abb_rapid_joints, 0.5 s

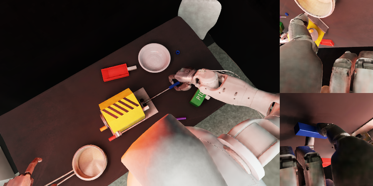R joints -15 -57 80 106 -120 6 -5, 337 -303 19, 5 30 -95, -97 24 3, 12, tips -47 -83 193, -46 -103 194, -28 -77 96, -8 -81 89, 10 -88 81. L joints 59 -112 21 110 -88 8 26, 331 396 222, 0 -34 -94, 100 1 0, 98, tips -67 38 195, -71 155 195, -29 79 95, -10 81 92, 9 87 81. Camera 188 45 1038, 22 -17 -96, -61 -79 0
T_ROB_R: MoveAbsJ [-14.6,-57.3,79.7,106.3,-119.6,6.2,-4.8], vmax, fine, tool0;
T_ROB_R: g_MoveTo 12.0;
T_ROB_R: Set_thumb [-47.0,-83.2,192.7];
T_ROB_R: Set_index [-46.2,-102.9,194.3];
T_ROB_R: Set_middle [-28.1,-76.6,96.2];
T_ROB_R: Set_ring [-7.9,-81.0,89.3];
T_ROB_R: Set_little [9.6,-88.3,80.6];
T_ROB_L: MoveAbsJ [58.8,-111.7,20.8,110.1,-88.4,8.4,25.6], vmax, fine, tool0;
T_ROB_L: g_MoveTo 98.0;
T_ROB_L: Set_thumb [-67.0,38.1,194.6];
T_ROB_L: Set_index [-70.6,154.7,195.4];
T_ROB_L: Set_middle [-28.7,78.6,95.1];
T_ROB_L: Set_ring [-9.7,80.8,91.5];
T_ROB_L: Set_little [8.7,87.4,81.4];

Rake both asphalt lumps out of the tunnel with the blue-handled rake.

T_ROB_R: MoveAbsJ [-16.8,-59.0,82.0,104.2,-118.3,4.5,-1.8], vmax, fine, tool0;
T_ROB_R: g_MoveTo 0.0;
T_ROB_R: Set_thumb [-47.1,-83.1,192.8];
T_ROB_R: Set_index [-46.1,-102.8,194.2];
T_ROB_L: Set_index [-70.6,154.8,195.4];
